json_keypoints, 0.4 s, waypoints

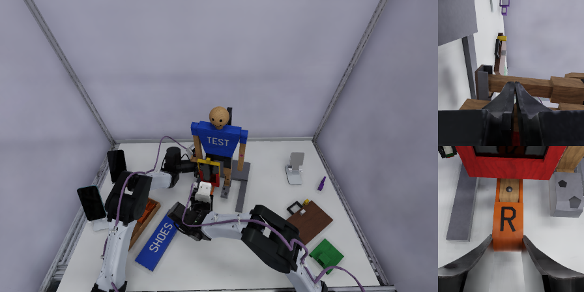R 348 29 64, 92 -23 -33, -24 -97 1, 31. L 478 -4 112, 24 -96 -12, -1 -12 99, 0. Camera -79 -18 836, 69 -1 -72, -2 -100 0
{"right": {"points": [238.4, 57.0, 103.6, 354.4, 54.0, 63.8, 342.2, 4.7, 64.2]}, "left": {"points": [449.0, 111.6, 126.0, 477.5, -5.4, 121.6, 477.6, -2.9, 101.8]}}

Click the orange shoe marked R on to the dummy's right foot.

{"right": {"points": [243.3, 56.8, 103.0, 356.6, 38.2, 66.6, 351.6, 18.8, 66.7]}, "left": {"points": [450.3, 111.7, 125.6, 478.5, -5.3, 121.5, 478.6, -2.9, 101.7]}}
